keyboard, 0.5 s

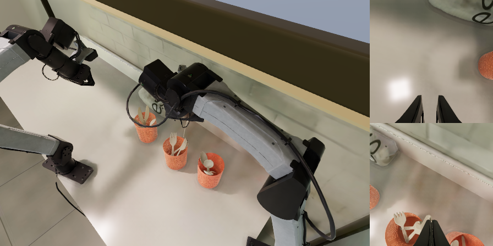R 17 416 424, 17 73 66, 98 -4 -21, 2. L -351 445 597, 21 87 44, 90 0 -44, 15. Camera 713, 0 75 66, 100 0 0

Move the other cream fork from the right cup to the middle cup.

R> f1 w1 x2
